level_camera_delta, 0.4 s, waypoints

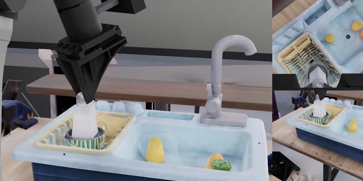R -88 195 658, 29 94 20, 60 -2 -80, 21. Camera 356, 0 28 96, 100 0 0

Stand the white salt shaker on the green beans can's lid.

R500500501501499500525
